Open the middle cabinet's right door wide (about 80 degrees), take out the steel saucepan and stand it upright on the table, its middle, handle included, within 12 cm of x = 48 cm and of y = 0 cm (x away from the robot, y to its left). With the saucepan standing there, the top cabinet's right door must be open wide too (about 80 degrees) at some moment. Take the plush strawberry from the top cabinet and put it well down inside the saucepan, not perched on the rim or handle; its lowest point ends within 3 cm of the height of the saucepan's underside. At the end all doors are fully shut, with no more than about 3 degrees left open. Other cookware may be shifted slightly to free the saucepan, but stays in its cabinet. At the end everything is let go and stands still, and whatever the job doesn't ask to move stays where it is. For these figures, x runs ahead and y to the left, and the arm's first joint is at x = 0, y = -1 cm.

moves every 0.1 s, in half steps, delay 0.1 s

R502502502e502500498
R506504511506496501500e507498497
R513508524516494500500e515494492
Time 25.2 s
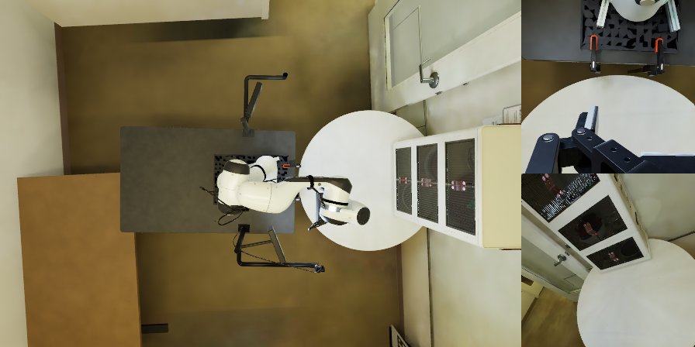C591 R570871212472595509500490600090e473802229

R524514542526488500500e528490488
R534518560538486500500e541486482
R546520571547482499500e554482478
R559518581555480496500e567480473
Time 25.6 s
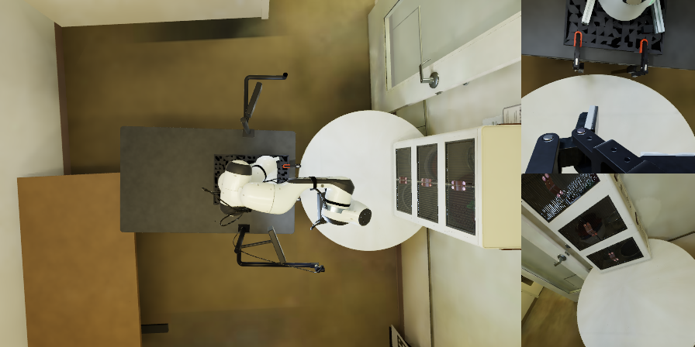C591 R572873218470594519494479598090e476801228

R570514589562480493500e579478473
R581510595566482490500e591478473
R593506599570482488500e601480474
R603504598571486484500e610482478
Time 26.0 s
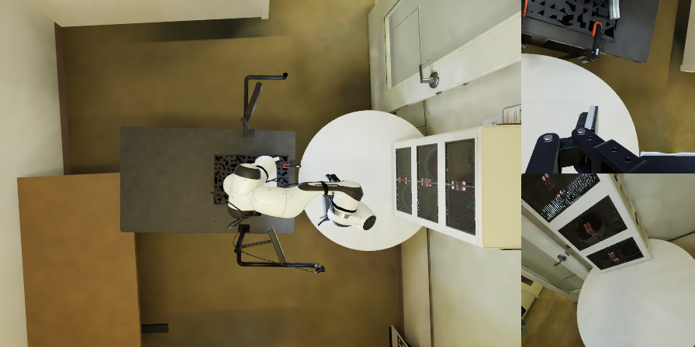C591 R580876232470585543484451585090e485799225

R615502596574490481500e620486481
R628502590573494474500e627490488
R640504579571500470500e630496495
R652508569566506465500e635502502
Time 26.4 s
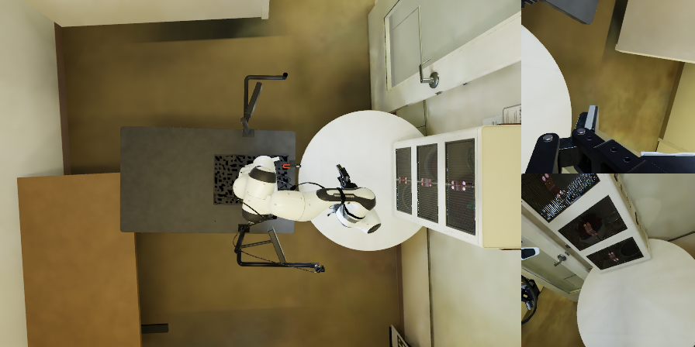C591 R594876248475566571473425560090e500797222

R662514556560512460500e636508510
R672522542553518455500e637516518
R678530526545524452500e634522524
R683540509536530449500e631530529
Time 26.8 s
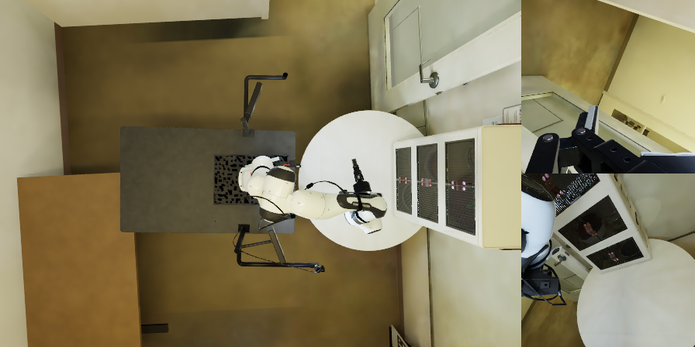C591 R616878258491543590460415536090e518798223

R683548493528534448500e628536537
R681554478518538444500e621542546
R677560467506540442500e615546555
R670564456496540443500e606550560
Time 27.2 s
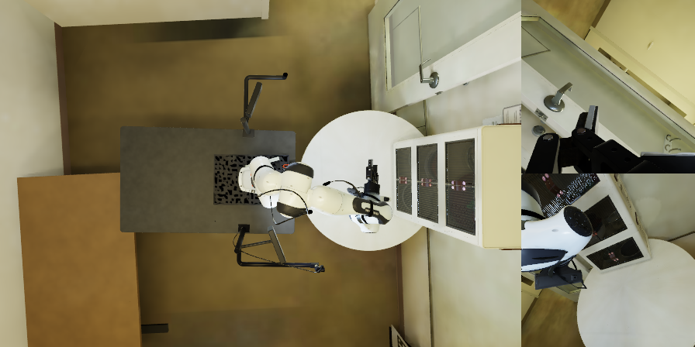C591 R641884258517525595445422531090e535802228

R661566447488540442500e600554563
R653564438480540442500e591558566
R643560432474540444500e583560569
R632552430469538447500e575560570
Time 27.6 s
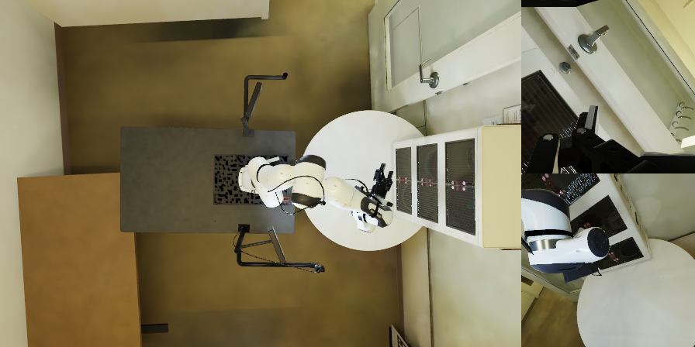C591 R663892250544519588434441546090e548809235

R619544431465534448500e565560568
R607536433463530450500e557560565
R596528437462528454500e549558562
R583520442464526458500e542554557
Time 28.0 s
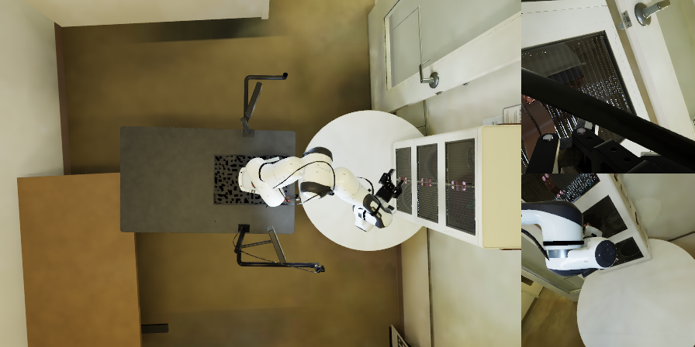C591 R679898241563516576431466564090e557816244

R572514448465522464500e535550554
R563508457468518469500e528544547
R552504463472516474500e522538540
R543500472477512478500e516530531
